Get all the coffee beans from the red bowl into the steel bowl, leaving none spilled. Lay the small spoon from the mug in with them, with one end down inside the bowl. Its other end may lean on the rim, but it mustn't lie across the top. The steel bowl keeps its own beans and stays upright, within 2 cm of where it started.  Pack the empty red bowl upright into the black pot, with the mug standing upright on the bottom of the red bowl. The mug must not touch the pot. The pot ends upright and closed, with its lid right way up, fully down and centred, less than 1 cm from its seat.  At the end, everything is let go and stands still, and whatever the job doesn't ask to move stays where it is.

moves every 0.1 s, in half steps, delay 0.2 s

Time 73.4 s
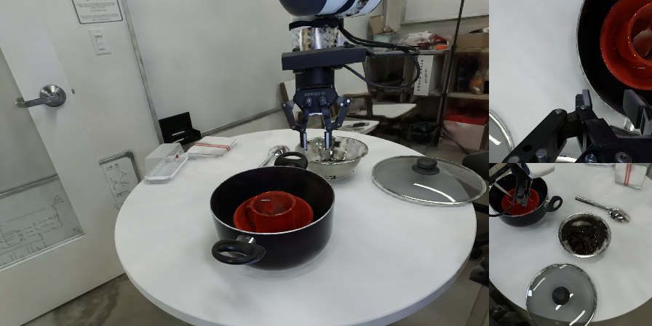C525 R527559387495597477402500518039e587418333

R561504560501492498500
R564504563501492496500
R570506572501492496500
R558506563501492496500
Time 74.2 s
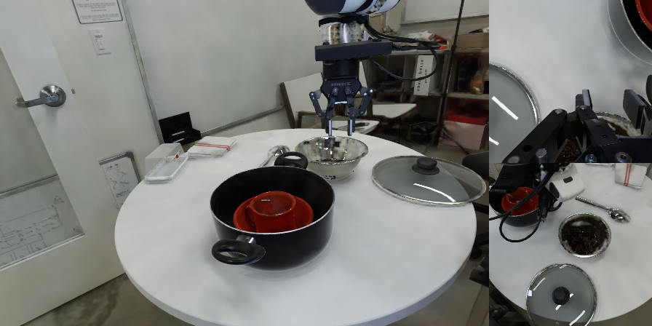C525 R545559403494597477402498519039e592418339

R556514575502492494500
R557514578502492494500
R563516586502490494500
R554514575500490494500
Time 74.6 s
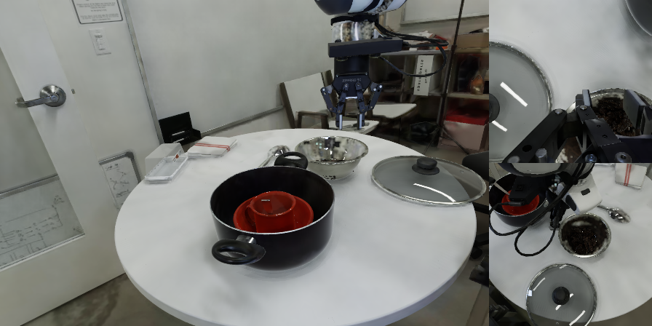C525 R553559411493597477402498519039e593419343

R557516578500490494500
R558516580500490494500
R565516587502490494500
R554516575502490494500
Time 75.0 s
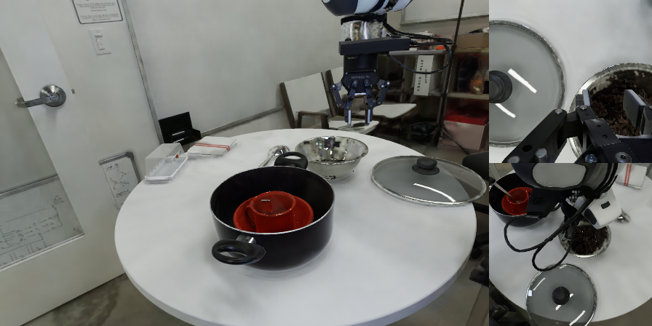C525 R561560420493597477402498519039e594421347

R558516576500490494500
R559516578500490494500
R567516587500490494500
R558516576500490494500
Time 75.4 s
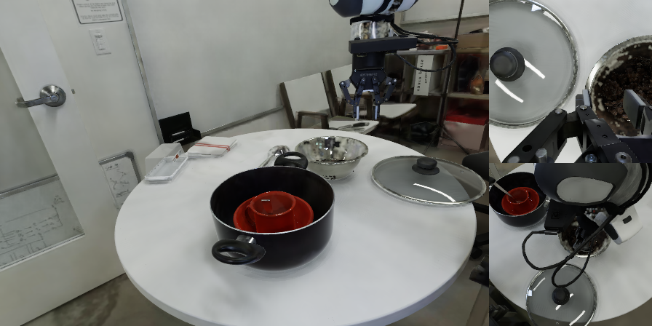C525 R569561429493597478402497519039e595423352

R559516578500490494500
R561516579500490494500
R567518587501490492500
R558516576501490492500
